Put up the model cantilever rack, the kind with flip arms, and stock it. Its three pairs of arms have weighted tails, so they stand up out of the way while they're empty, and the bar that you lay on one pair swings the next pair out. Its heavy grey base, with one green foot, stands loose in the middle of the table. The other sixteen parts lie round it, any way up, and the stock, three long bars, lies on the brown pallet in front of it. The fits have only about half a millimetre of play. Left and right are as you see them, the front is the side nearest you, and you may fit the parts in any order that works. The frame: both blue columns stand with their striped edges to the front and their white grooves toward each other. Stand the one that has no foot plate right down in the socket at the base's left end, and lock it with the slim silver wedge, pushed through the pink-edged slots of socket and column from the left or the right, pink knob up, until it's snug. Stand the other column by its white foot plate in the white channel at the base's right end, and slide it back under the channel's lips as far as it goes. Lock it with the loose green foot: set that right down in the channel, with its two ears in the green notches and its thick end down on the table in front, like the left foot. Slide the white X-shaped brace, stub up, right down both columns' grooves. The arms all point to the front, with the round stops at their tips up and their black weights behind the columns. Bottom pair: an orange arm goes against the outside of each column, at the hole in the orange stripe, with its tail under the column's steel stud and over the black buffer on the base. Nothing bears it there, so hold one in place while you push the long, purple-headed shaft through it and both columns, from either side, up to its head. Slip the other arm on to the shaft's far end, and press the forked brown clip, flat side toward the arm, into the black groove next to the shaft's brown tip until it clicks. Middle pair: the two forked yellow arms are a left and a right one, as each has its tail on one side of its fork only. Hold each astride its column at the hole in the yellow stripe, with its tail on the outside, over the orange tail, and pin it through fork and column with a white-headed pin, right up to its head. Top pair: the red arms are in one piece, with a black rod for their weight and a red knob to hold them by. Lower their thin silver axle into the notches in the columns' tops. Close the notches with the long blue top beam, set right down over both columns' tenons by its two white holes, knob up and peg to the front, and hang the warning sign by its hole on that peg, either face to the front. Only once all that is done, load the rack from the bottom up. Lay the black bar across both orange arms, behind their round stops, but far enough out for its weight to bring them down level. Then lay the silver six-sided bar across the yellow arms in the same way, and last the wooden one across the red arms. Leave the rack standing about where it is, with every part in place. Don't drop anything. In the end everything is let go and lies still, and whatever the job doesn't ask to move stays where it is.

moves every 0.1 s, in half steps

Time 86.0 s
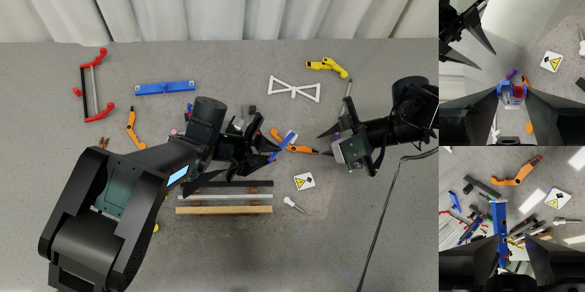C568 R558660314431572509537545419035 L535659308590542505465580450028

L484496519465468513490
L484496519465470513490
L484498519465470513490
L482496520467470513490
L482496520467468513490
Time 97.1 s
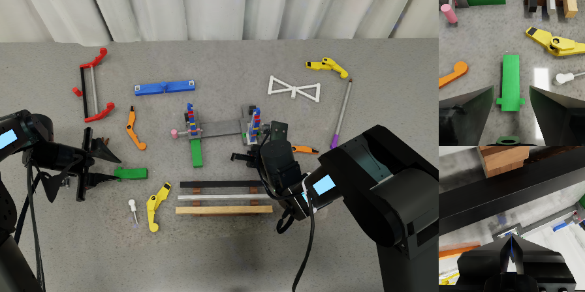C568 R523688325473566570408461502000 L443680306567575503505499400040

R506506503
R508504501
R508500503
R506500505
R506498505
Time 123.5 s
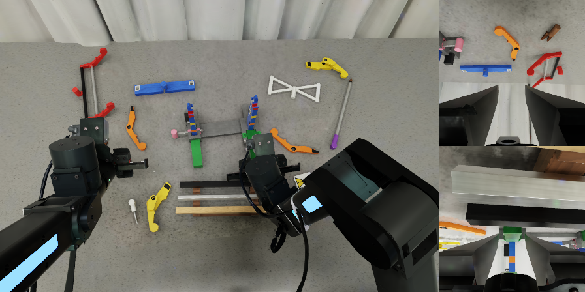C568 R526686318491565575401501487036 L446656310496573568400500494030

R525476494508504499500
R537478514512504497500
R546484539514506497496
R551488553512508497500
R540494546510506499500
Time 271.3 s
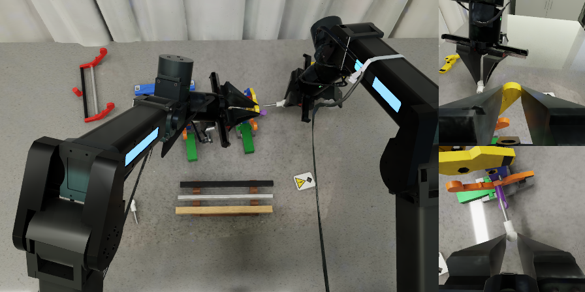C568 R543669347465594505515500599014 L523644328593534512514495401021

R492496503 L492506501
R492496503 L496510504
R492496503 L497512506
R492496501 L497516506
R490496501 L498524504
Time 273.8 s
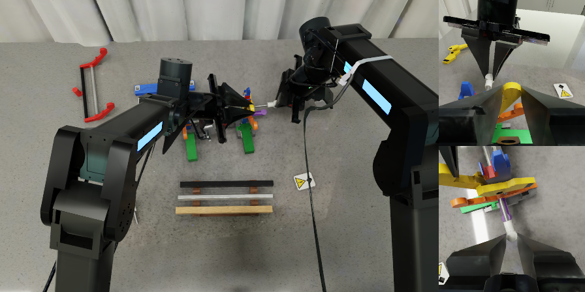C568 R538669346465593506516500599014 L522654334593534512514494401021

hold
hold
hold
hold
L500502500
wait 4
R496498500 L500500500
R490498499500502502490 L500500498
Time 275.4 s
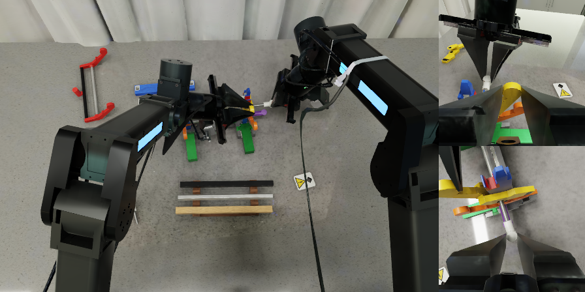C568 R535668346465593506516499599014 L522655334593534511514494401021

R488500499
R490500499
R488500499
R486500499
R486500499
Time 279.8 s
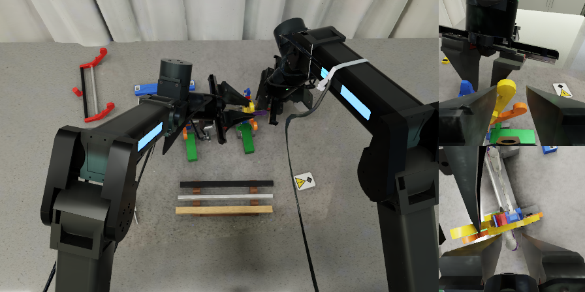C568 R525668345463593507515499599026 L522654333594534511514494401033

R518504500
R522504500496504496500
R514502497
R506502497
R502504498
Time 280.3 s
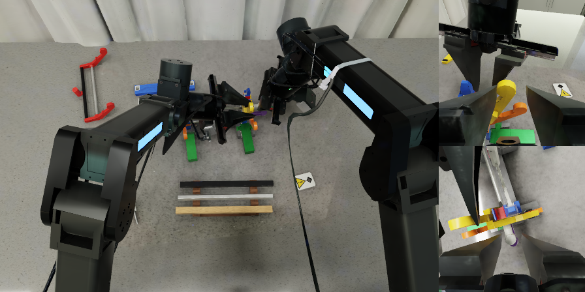C568 R527668345464593506517500599027 L522654333594534511514494401033

hold
hold
R502504498
hold
hold
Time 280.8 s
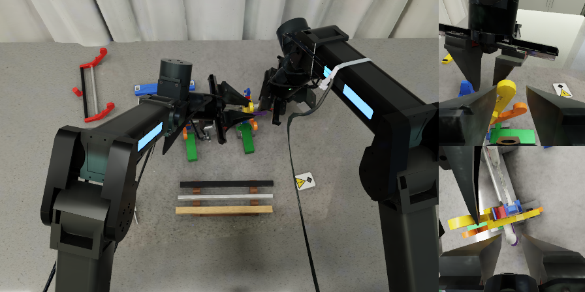C568 R527668345464593506517500599027 L522654333594534511514494401033

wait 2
R506482501 L500482502
R512466497 L502464502
R522462500502494496500 L493458491502504502500
R526460505507488495500 L484464480504508504500
R535472511511478491500 L468484461507516509500
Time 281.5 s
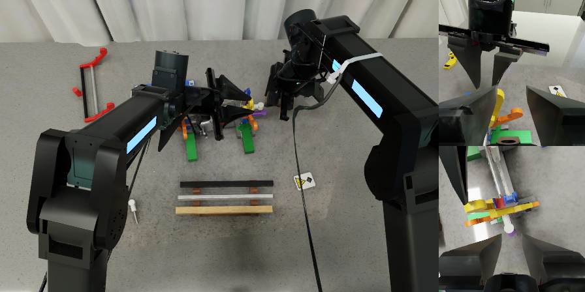C568 R530663345466594506515499599027 L521648332593535510512496401033

R541484516515472487500 L455496447511524511500
R546494519518468484500 L446506440513530515500
R546502519518464482500 L444510438515534515500
R531500515513474487500 L462508454511526511500
R533504515511472487500 L460520454511526513500
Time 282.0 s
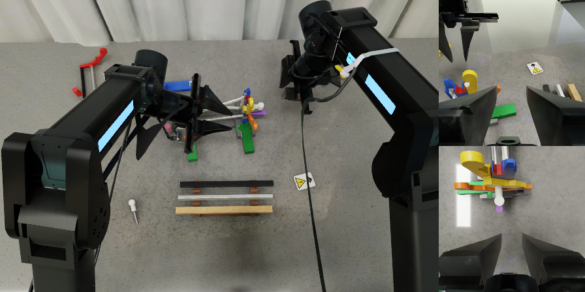C568 R540662350475596511491486599027 L509647321590544494491507401033

R538506520516468483500 L451528449512530517500
R531506513511476487500 L460522460507522513500
R532504519513474487500 L460522460509524515500
R536502526517466486500 L454526455512530517500
R545508531520462482500 L439530448512536519500
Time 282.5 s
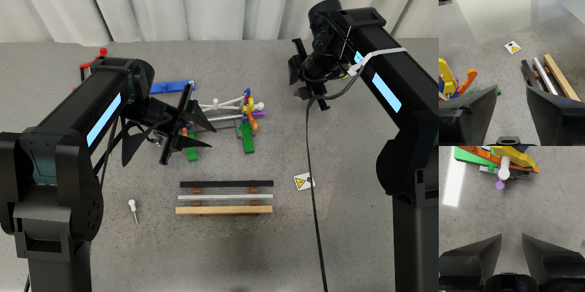C568 R547663352481597514470480593027 L500650313583554484472514405033

R549510531522462480500 L437532448512538521500
R547510531522460480505 L439532448512538521500
R545504533524460480505 L441532450514538519500
R546498539526460480500 L438532452514538519500
R546496539526460480500 L440526456514540519500
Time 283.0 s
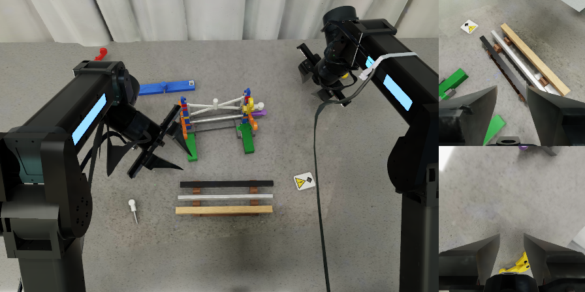C568 R560669358490597524439475575031 L484658302565569468442518420033

R546496539524460480500 L440524458514540519500
R544496540524460480500 L440526458514538519500
R544496540526458480500 L439528462514538519500
R544500539524458480500 L441530468516538520500
R544498540526460480500 L441532470516538520500
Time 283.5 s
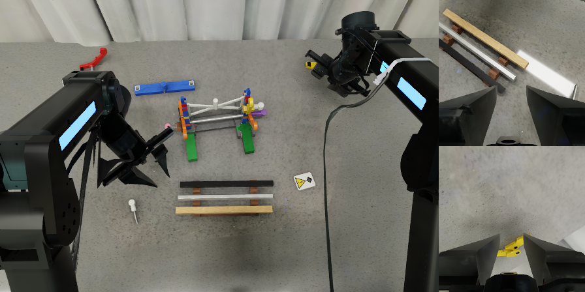C568 R570672364494593535417476550031 L470665293543582462420516442033

R544498540526460480500 L440532474516538520500
R542500538526460480500 L442532478516540520500
R540498542526458482500 L442534478516540520500
R538502542526458482500 L443536482516538520500
R538506540524458482500 L443536486516538520500
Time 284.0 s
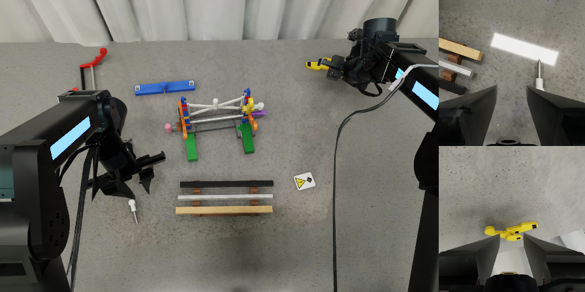C568 R582675371495587548403483520031 L457673288520591464405508470033

R538512538522458482500 L446538493514536519500
R535510536522460482500 L454536498514534517500
R519502528517472488500 L470524499509522513500
R514500525517474492500 L480518504505516509500
R511500527517476492500 L485516505503512506500
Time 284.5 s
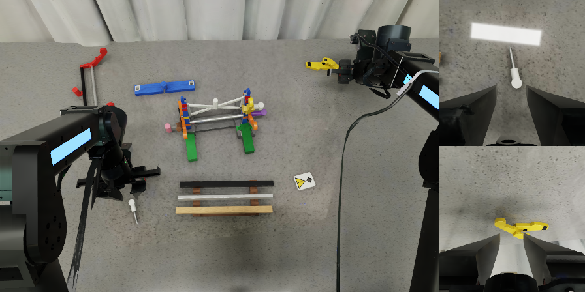C568 R588678375492583555400492498031 L450679288505595469401501487033

R516504526515478491500 L488520503503512506500
R514500521513482493500 L490520499502510504500
R506500519510484497500 L494512495498506502500
R504500518510486497500 L499506494
R502502516510488497500 L499504494
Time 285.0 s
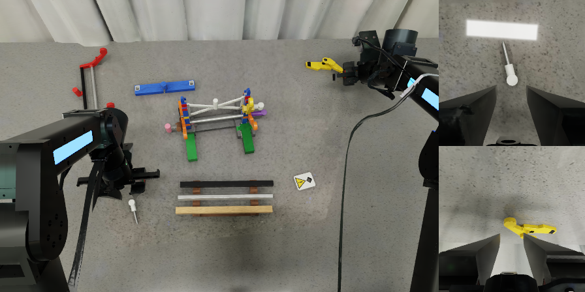C568 R593681378490581558401498486031 L448682289502596472400499492033

R502502516510488497500 L499502494
R502500516510488497500 L499502494
R501496514508490499500 L499502494
R497492512506494501500 L499500494
R493492509506496503500
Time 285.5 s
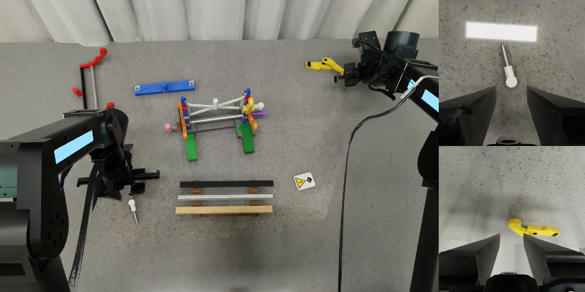C568 R594682379490579560402501482031 L448682288501596471400499493033

R493494507504496502500
R493494507504496502500
R493494505504496502500
R496496504
R498496504
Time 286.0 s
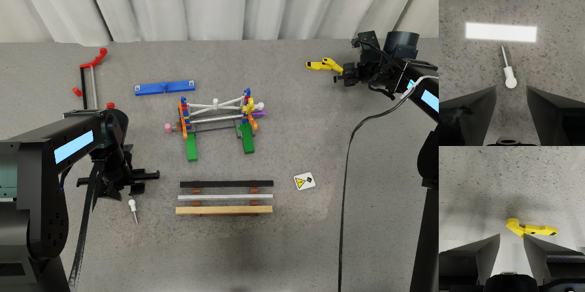C568 R593682379488579560402500480031 L448682288501595470400499493033

R500494504
R500496504
hold
hold
hold
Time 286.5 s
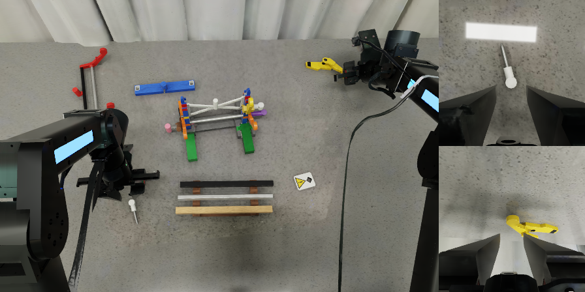C568 R593681380488578561402500480031 L448682288501595470400499493033

hold
R500514502 L500514500
R497524506 L500526498502502500500
R498522504 L500524500
R498518504 L500518502
R497514508 L500518504
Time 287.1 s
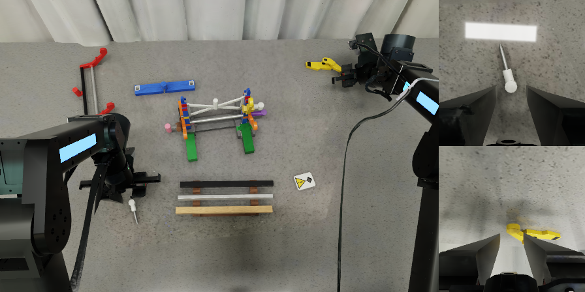C568 R593686381487578561402500480031 L448686287501596471400499494033

R497516506 L500520500
R496516504 L500518500
R495514506 L500518502
R495514506 L500518502
R498512504 L500516500
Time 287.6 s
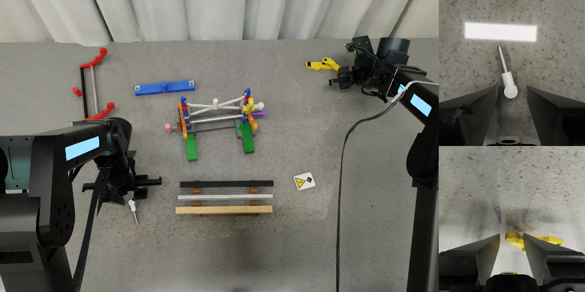C568 R593689382487578561402500480031 L448690287501596471400499494033

R498506502500500500468 L500508502500500500467
R500502502500500500468 L500504502500500500467
R500500500500500500480 L500502502500500500481
R498500500500500500480 L500500502502500500486
R498500500500500500480 L500500502502500500486
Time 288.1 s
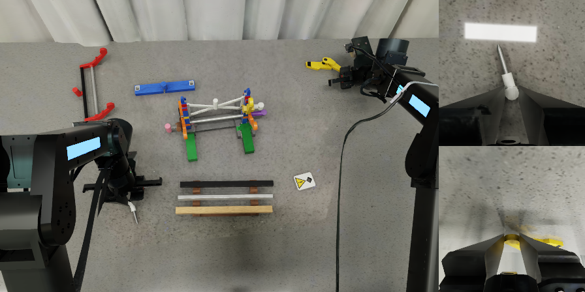C568 R593690382487578561402500480020 L448691287501595470400499494015

L500502502502500500486
L500502502
L500500502
L500500502
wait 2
R498480498 L500484504500498500490
R496460498 L500468504500494498490
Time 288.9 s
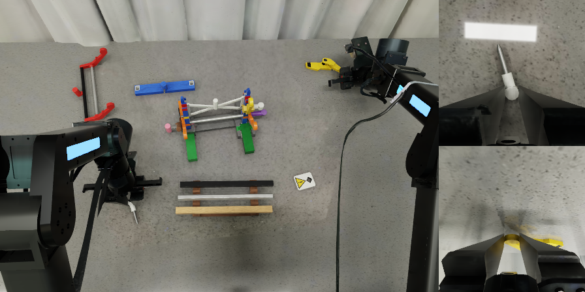C568 R592689381487579560402499479020 L448690287501596471400499493015

R485438490496504504490 L503460512502488498490
R477422488493510505490 L504462520502480496490
R475430488493510505490 L506472519501480494490
R470442481491512507490 L506474519501476494490
R467446471487514511490 L508474523501474494490
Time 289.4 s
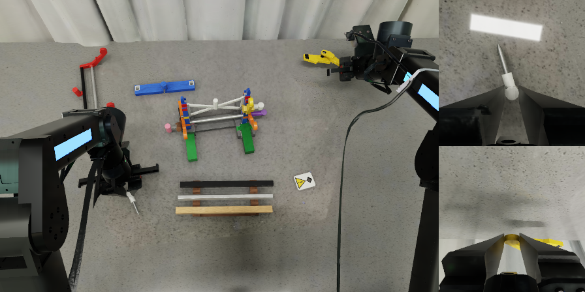C568 R586676377487582555401494485020 L449684292506596474402501481015

R461440468485516511490 L507472527503472494490
R473452483491512507490 L506480517501480494490
R470458479491514507490 L506482517501478494490
R467460469487516511490 L508480523501474494490
R455446465485518513490 L507478529501470492490
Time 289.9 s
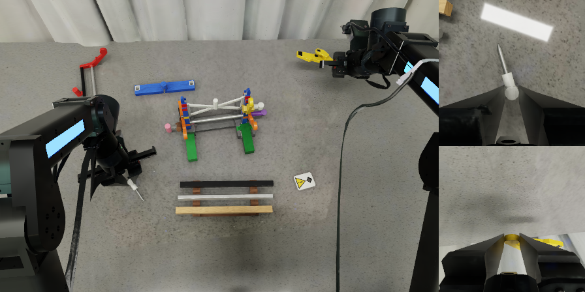C568 R578668371487587548401487495020 L450681297512597478406504466015

R468456481491512509490 L506486517499480494490
R468464477489514509490 L507488515499478494490
R463462468485518511490 L508486521499474494490
R452452461483520510490 L509484529501470494490
R443450462483520512490 L509484529501468492490
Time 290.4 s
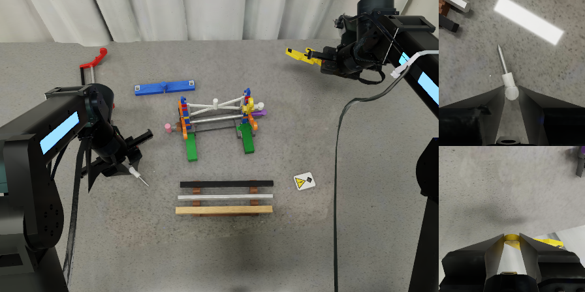C568 R566658362484591537403479510020 L452677304520597484415509448015

R448454461481520512490 L509484529501468492490
R454460461481520512490 L507486529501470492490
R452462459481520512490 L507486529501468492490
R448460459481522514490 L509486531501466492490
R450462461483520514490 L509486533501470492490
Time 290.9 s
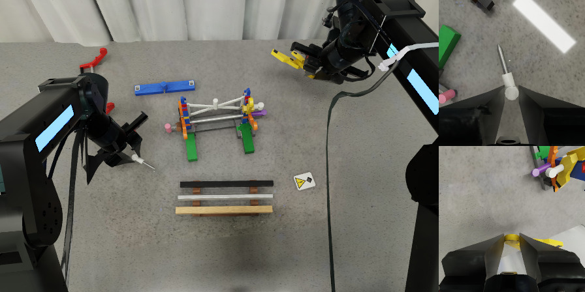C568 R553650353480595525408473527020 L454674312527596492430514430015

R450464461483520514490 L509488535503470492490
R448464461481522514490 L509488533501468492490
R449466463481520512490 L507488533501470494490
R448468461481520514490 L509488535503468494490
R446470457479520514490 L511488535503466492490
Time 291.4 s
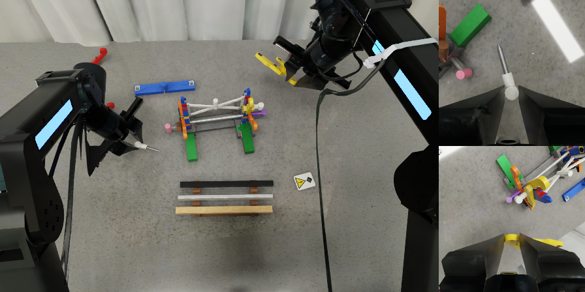C568 R541645345473595515415469543020 L455672318531595500446517418015

R453472463481518512490 L511490533503470492490
R449470463481520512490 L512488537503470492490
R448474461479522514490 L514488540503468492490
R453478463481518512490 L515490534503472492490
R449476463481520512490 L515494534503472492490
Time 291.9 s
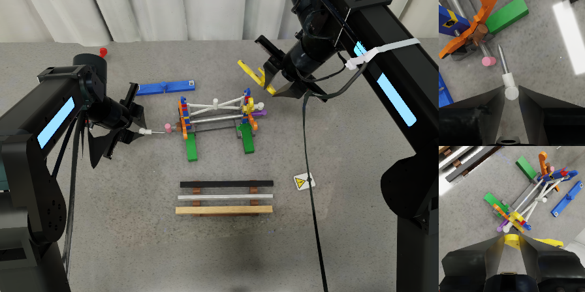C568 R528640336465594504425470559020 L458670327534594511467522408015

R446474461479522514490 L515494536503470494490
R453474467483518512490 L513494531503476494490
R451476465481518512490 L516498526503480494490
R447478465479522512490 L516502524500482496490
R455480469481520512490 L514502517500486496490
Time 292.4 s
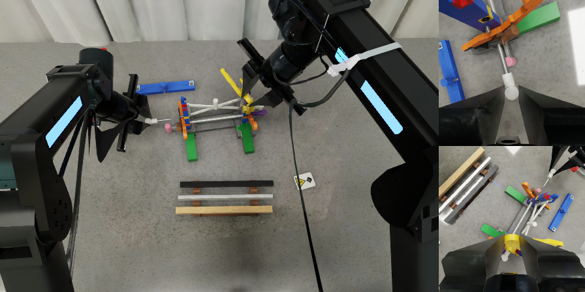C568 R515637329456590495438473574020 L461669333534592519485525404015

R449480467481520514490 L509502509500492498490
R445480466479522514490 L501500506
R454482475483518512490
R448482475483518514490
R444486472479524514490
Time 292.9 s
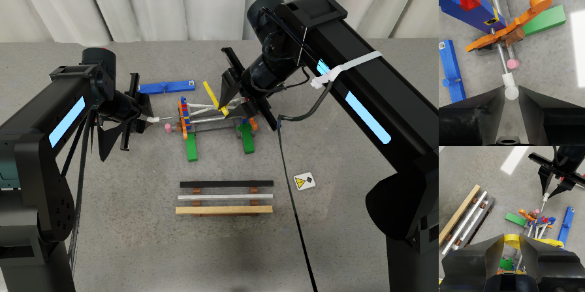C568 R503635321447584488451481585020 L462669334534592520488526404015

R456486480483518512490
R450486479483518514490
R444490476478524516490
R455490484483518512490
R451494487483518514490
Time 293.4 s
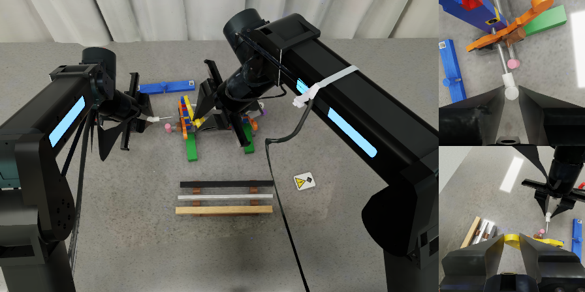C568 R490635314436575483467493594020 L462669334534592520488526404015

R451502491478522516490
R462502494483516512490
R466502503487514513490
R471514511487516511490
R475516512487514509490
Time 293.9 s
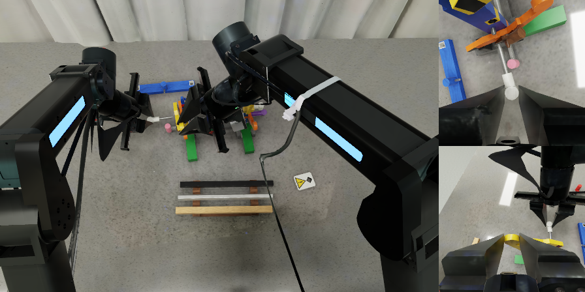C568 R482638314427567483479502598020 L462669334534592520488526404015

R485514513489508505490
R496512516494504503490
R502512518
R502510516496504502490
R503508512
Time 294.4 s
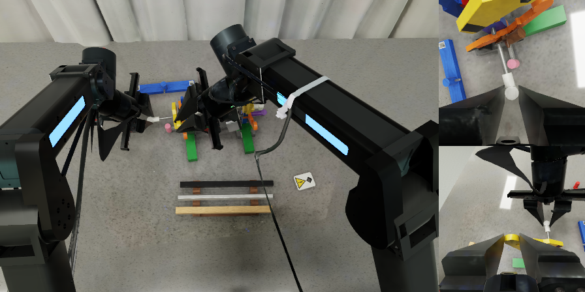C568 R480641317426565483482505598020 L462669334534592520488526404015

R501508512
R503508514496502504490
R503508512
R503504506
hold
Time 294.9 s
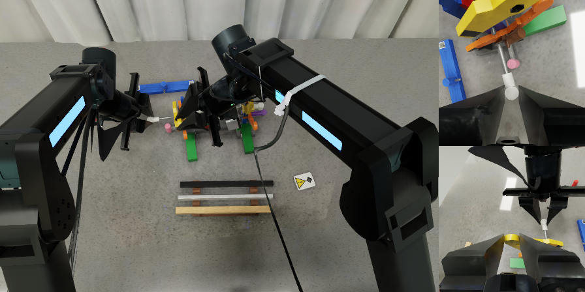C568 R480644319425564483483506598020 L462669334534592520488526404015

hold
hold
R505502509 L502500500
R511506515496500502490
R515508513 L504500500
R515506508 L504500500
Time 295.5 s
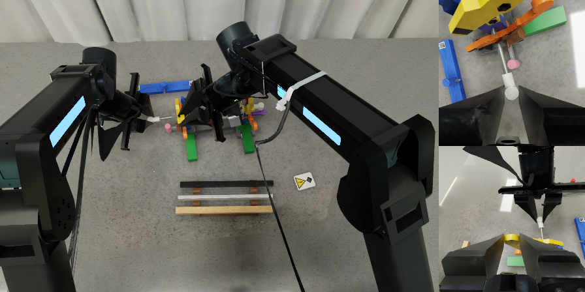C568 R482644322424563483483507598020 L462669334534592520488525404015

R510504503 L504500500500498500490
R508504503
R506506505 L504500502
R503506506
R501510508 L502500500
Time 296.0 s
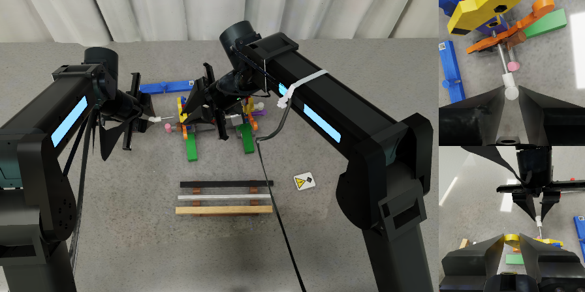C568 R483645323424562482483507598020 L463669334534592520489525404015

R501512508 L502500502
R501514508 L504500502
R501516506 L504500500500498500490
R499518506498500500490 L504500500
R499520508
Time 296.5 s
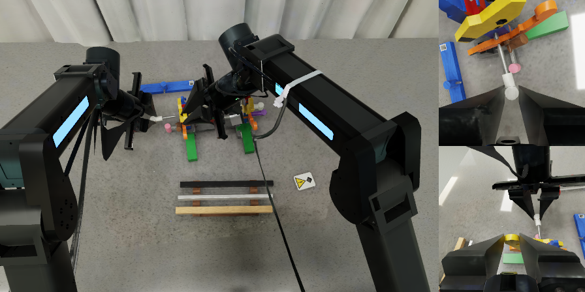C568 R482648325424562482483508598020 L464669335535592520490525404015

R499518508 L502500500
R501516508500502502490 L502500500
R499514508 L504500500
R499512512
R497512512 L502500500500498500490
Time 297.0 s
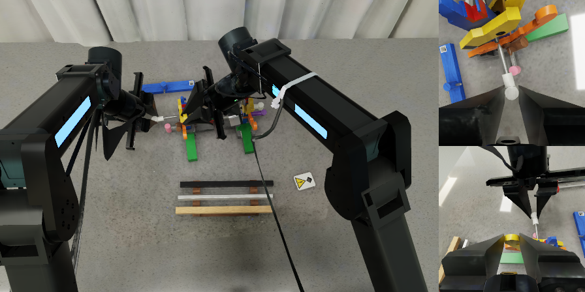C568 R482652327424562482483508598020 L464669335535592520490525404015

R499512508498502500490
R499514508 L502500500
R499512508
R500508504
R500504502
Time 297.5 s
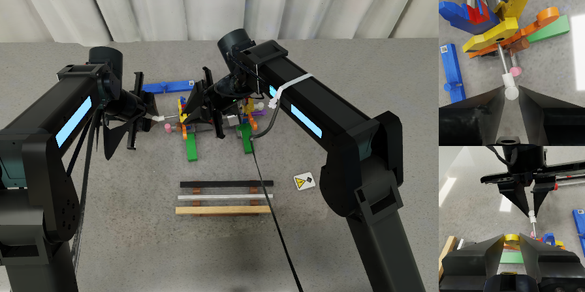C568 R481655328423562483484508598020 L465669335535592521491525404015

hold
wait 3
L506498501
R502500500502500500490 L510498501
L512498501
R500496502 L510498503
